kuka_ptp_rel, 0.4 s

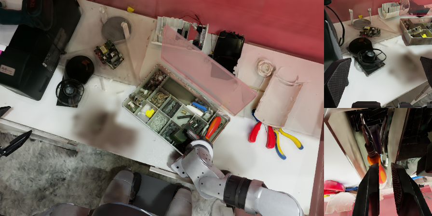R joints -112 -61 109 -44 -13 38 61, 273 -100 42, 47 -6 -88, 41 90 16, 12. L joints 33 56 80 -1 -45 36 -83, 165 355 163, 85 -43 -28, -45 -89 2, 82. Camera 156 -17 760, 23 7 -97, 30 -96 0

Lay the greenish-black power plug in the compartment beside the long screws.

R: PTP_REL {A1 -4.03, A2 -6.26, A3 -7.93, A4 11.49, A5 14.12, A6 -21.69, A7 2.02}
R: GRIP(32.1)
